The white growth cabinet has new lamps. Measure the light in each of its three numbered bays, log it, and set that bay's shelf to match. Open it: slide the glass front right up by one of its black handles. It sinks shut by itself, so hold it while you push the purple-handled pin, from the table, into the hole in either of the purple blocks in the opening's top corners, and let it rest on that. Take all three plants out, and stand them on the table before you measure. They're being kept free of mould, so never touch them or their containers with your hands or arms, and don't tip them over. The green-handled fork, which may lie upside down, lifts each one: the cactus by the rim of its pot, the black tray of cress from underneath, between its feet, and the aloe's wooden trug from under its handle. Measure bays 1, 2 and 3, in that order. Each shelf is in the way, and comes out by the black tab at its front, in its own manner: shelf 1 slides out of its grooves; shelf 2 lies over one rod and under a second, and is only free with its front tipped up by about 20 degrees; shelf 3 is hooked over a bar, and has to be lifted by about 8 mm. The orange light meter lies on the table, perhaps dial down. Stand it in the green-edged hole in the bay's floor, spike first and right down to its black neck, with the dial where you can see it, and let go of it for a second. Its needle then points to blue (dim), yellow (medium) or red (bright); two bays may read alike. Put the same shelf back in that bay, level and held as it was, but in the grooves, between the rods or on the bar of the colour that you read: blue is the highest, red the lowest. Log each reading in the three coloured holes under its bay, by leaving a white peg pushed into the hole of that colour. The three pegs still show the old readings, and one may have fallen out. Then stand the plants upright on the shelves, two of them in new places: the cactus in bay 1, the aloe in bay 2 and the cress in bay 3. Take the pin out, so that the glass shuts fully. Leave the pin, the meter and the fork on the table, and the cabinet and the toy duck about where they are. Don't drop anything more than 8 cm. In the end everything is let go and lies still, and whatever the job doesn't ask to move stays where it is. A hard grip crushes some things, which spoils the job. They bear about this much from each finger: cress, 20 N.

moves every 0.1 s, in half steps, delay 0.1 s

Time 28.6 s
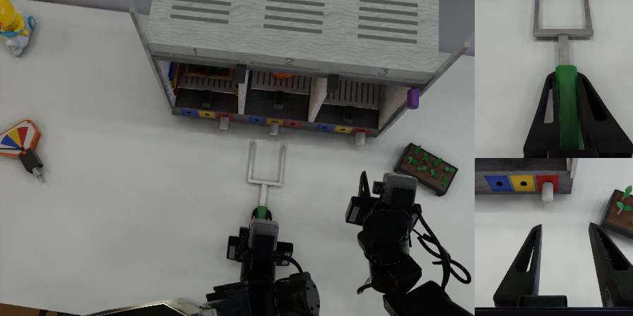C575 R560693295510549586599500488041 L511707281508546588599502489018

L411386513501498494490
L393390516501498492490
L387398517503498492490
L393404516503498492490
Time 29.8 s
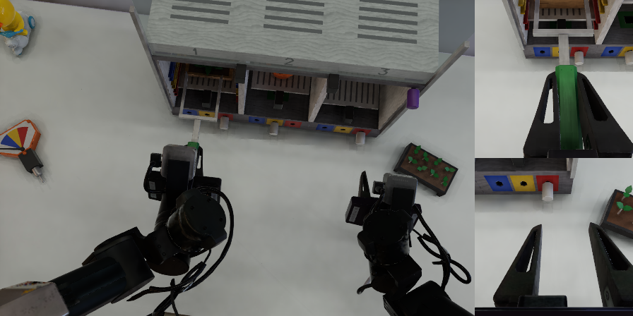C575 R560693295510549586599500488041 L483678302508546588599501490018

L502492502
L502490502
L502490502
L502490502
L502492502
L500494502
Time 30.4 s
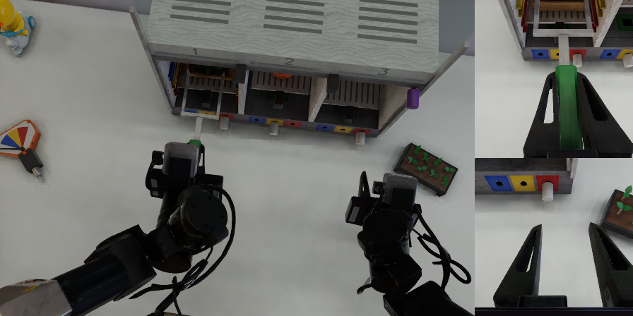C575 R560693295510549586599500488041 L483678303509546588600500490018

L500496500
hold
hold
hold
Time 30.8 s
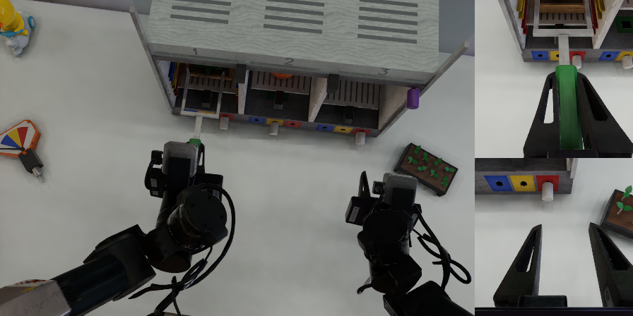C575 R560693295510549586599500488041 L483677303509546589600500490018

hold
L500498512
L500496524
L501498546
L505504560
L505508564
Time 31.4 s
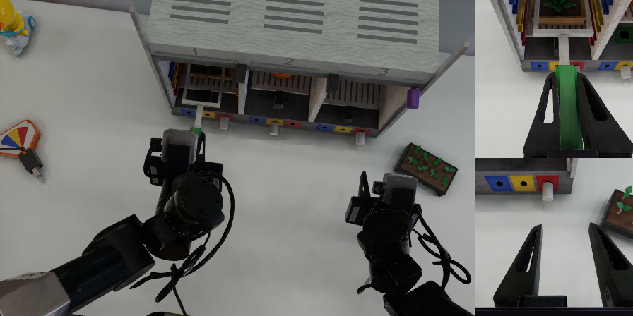C575 R560693295510549586599500488041 L484675308510545589599499489018

L505508560
L504506542
L504504528500500502490
L504492512
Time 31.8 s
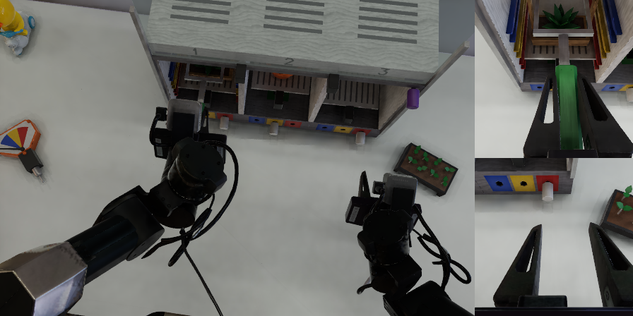C575 R560693295510549586599500488041 L485676318509545589599499490018

L499478504502500500490
L498474500
L498476500
L498482500
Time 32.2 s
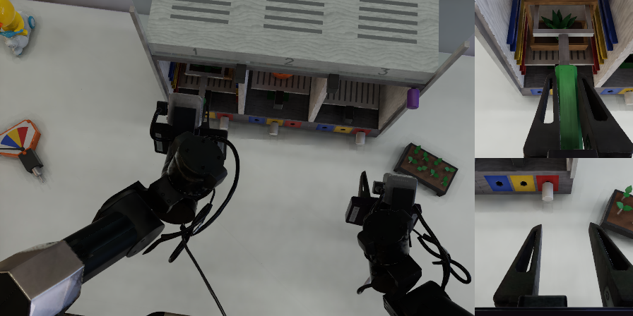C575 R560693295510549586599500488041 L485673319510545589599500489018

L500490500
L498496500
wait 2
L501500490498500500490
L501502480
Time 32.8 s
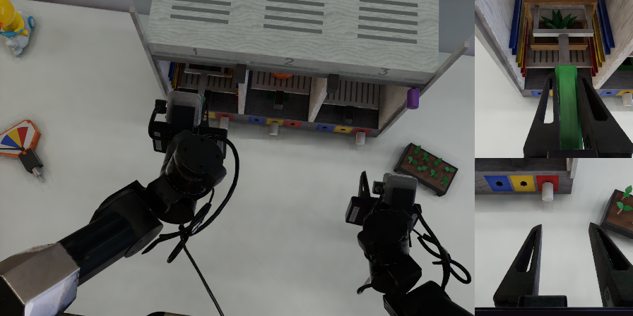C575 R560693295510549586599500488041 L485672319510545589599500489018

L501500465
L500498456500502500490
L495500440
L493498428
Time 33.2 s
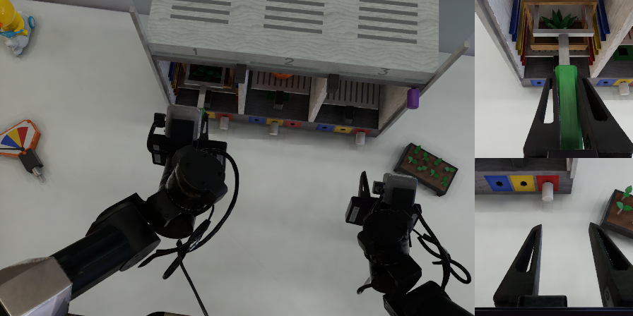C575 R560693295510549586599500488041 L484671312510545589599500489018

L494496418500504502490
L491494414
L490496421
L492496428
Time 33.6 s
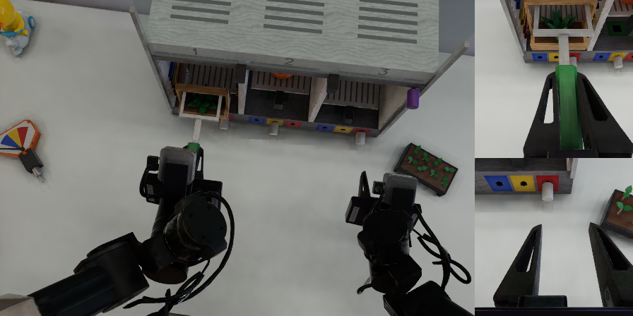C575 R560693295510549586599500488041 L483671297510545589599500489018

L490500445502500500490
L488502457
L484506476
L482508488
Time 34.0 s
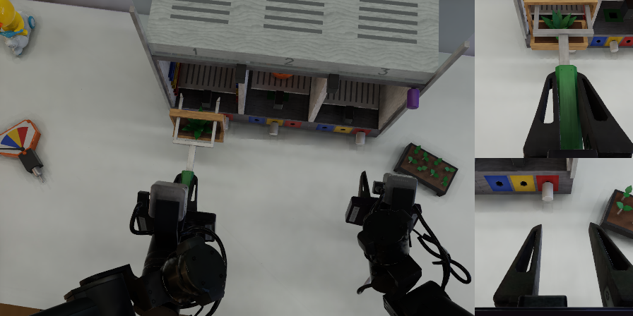C575 R560693295510549586599500488041 L481670288510544589599499489018

L465510499
L452514503498502502490
L432516506
L422516507500502500490
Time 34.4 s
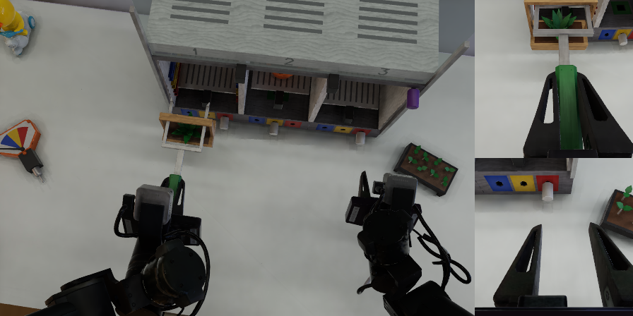C575 R560693295510549586599500488041 L475672287512545588599500487018

L414518509500502498490
L408518507501502496490
L406518508502502498490
L406518508
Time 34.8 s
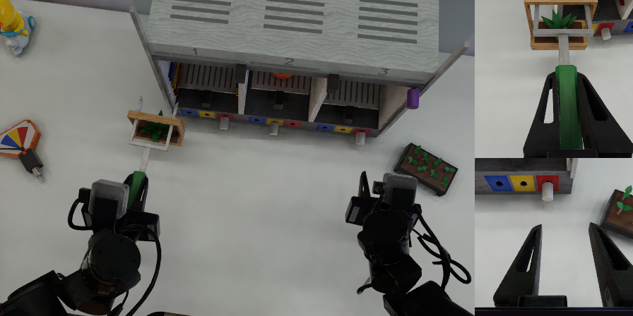C575 R560693295510549586599500488041 L460676289516546588598501482018

L407520512500500498490
L409520513
L410522523500498498490
L418524530498500498490
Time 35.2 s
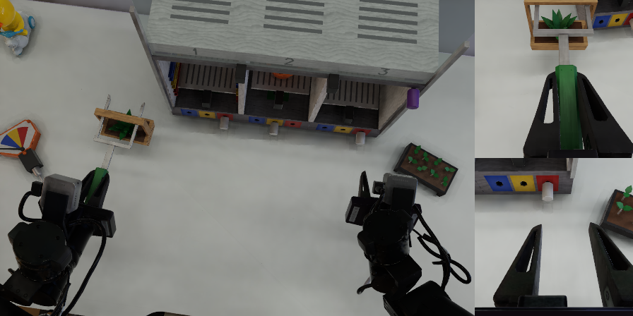C575 R560693295510549586599500488041 L444680292521546587597500477018

L422524544498500498490
L429524555498502500490
L443526567496502501490
L454526573496502499490
